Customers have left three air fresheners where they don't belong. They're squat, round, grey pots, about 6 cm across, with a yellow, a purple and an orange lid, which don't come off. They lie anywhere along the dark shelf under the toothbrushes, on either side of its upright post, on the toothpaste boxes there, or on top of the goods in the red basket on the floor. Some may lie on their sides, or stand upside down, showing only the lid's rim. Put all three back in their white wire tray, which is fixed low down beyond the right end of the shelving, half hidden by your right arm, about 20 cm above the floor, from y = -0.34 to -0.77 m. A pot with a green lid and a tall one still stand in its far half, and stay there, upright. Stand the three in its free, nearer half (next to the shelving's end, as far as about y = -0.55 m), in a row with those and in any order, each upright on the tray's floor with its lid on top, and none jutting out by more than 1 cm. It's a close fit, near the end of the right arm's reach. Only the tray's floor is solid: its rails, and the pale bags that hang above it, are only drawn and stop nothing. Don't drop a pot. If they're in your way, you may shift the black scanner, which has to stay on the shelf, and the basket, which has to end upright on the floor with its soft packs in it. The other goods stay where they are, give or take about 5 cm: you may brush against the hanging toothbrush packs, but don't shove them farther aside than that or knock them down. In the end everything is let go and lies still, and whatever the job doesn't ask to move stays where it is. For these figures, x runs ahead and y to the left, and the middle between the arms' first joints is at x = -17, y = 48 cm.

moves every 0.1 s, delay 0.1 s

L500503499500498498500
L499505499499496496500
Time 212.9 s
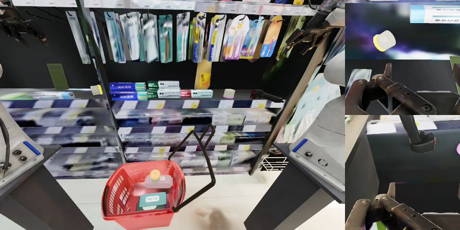C528 R656499416498590544400497501088e641450268 L336495411499589546400500498088e353450263

L499512497498491489500
L498518495496486484500
L498526493494480477500
L498532492493475472500
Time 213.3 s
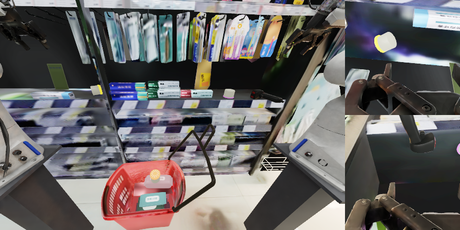C528 R656499416498590544400497501088e641450268 L336499410503590544401509490088e353450263

L499535493491471469500
L500536495490470468500
L501535499489469469500
L502535503488468470500
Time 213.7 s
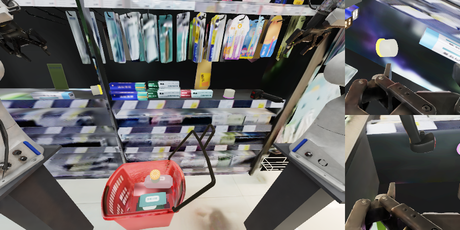C528 R656499416498590544400497501088e641450268 L336509408519590539414534463088e354447266

L502533510487467471500
L502532515486467472500
L502530520485466473500
L502529524484466474500
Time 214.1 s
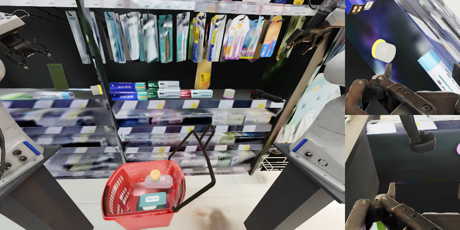C528 R656499416498590544400497501088e641450268 L337519409533587536442549435088e353440274

L502527528483466475500
L502524533482466475500
L503522538482466475500
L504522542482467476500
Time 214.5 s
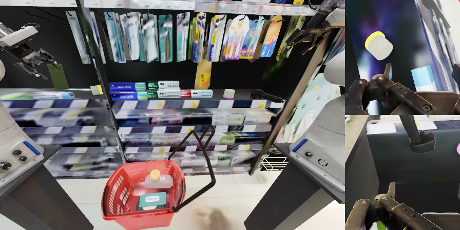C528 R656499416498590544400497501088e641450268 L339528414544583535481546413088e350432287

L504523545481467476500
L505525547481467477500
L506528549481467477500
L507530551481467477500
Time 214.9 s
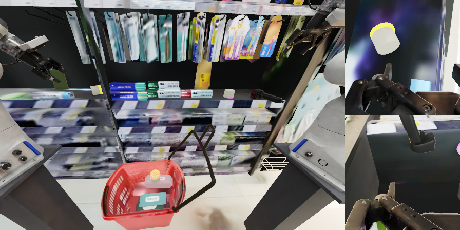C528 R656499416498590544400497501088e641450268 L342534424553577536521529407088e346426304

L509532550483471480500
L511534549485474483500
L509529541490481489500
L507523533493487493500
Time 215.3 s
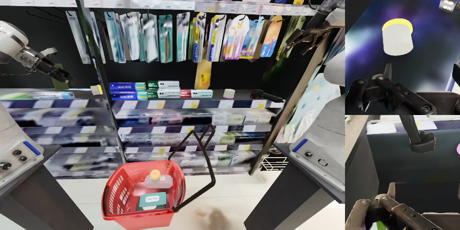C528 R656499416498590544400497501088e641450268 L346544435558572539550507414088e345424323

L502513523496492496500
L499504517498495498500
L498498513500496499500
L498495510
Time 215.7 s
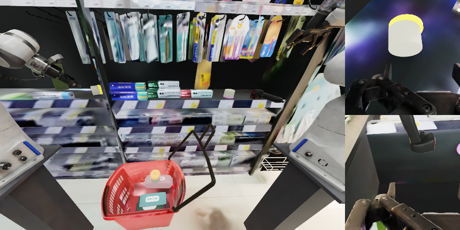C528 R656499416498590544400497501088e641450268 L348550440558571539557499418088e345424334

L499494509
L499495508
L500495507
L500497505
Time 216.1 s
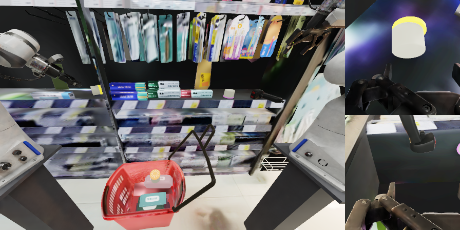C528 R656499416498590544400497501088e641450268 L348549442558571541558499419088e346424334

L500499502
hold
hold
hold
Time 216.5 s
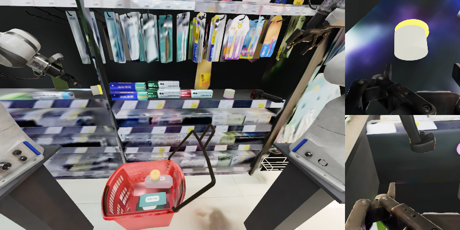C528 R656499416498590544400497501088e641450268 L348548443557571542559500419088e346424335

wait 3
L503503505
L506506510501500498500
L515515520
L521524528503501498500
L524531529502502499500
L525535527
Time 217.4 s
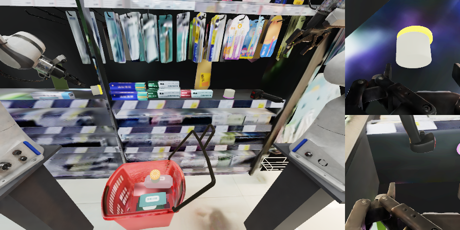C528 R656499416498590544400497501088e641450268 L352550447559568544561499421088e347425340

L522533523
L518529521
L513521516
L509515513
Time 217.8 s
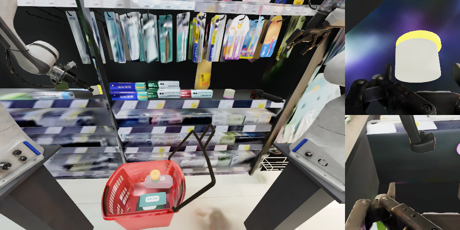C528 R656499416498590544400497501088e641450268 L359559452560568543560498420088e350428351

L504509509
L502505506
L500502505502501501460
L500501504502501501460
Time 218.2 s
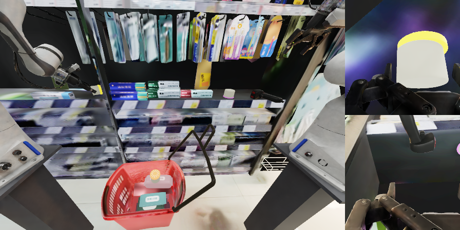C528 R656499416498590544400497501088e641450268 L360562454559568543560498420087e351430355

L501501503502501501460
L501501502502501501460
L501501502501501501460
L500502501500501500460
